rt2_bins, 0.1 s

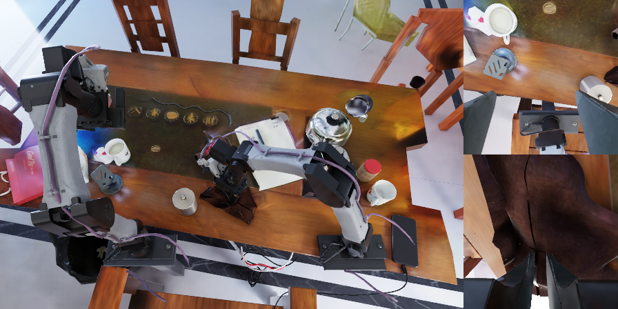R 159 46 29, -19 33 -93, 81 -48 -34, 12. L 270 384 320, 48 1 -88, 1 -100 0, 87. Camera -155 37 915, 49 1 -87, 0 -100 -1

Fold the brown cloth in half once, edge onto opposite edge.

0 128 128 128 127 126 128 184 128 128 128 128 128 128 0
